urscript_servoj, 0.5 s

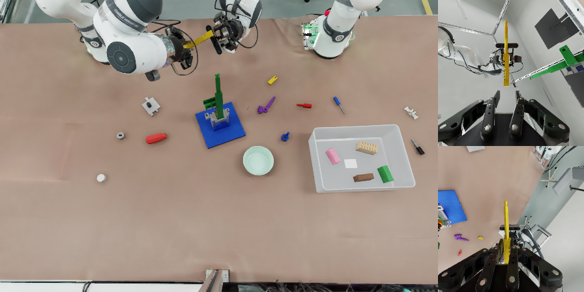R joints 60 5 -22 -113 44 91 99, 251 -78 323, -67 31 -67, -73 -41 54, 18. L joints -92 35 -5 -136 114 50 -38, 199 27 319, 71 -27 65, 70 40 -59, 40. Camera 871 50 1022, -35 -4 -94, 0 100 -4
servoj([1.0509, 0.0884, -0.3797, -1.9770, 0.7627, 1.5923, 1.7305]) # right
rq_move(202) # right
servoj([-1.6024, 0.6103, -0.0875, -2.3790, 1.9951, 0.8660, -0.6634]) # left
rq_move(137) # left

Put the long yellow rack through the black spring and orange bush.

servoj([1.0515, 0.0761, -0.3813, -1.9670, 0.7509, 1.5648, 1.7753]) # right
rq_move(255) # right
servoj([-1.6226, 0.6236, -0.0730, -2.3776, 2.0347, 0.8476, -0.6469]) # left
rq_move(136) # left
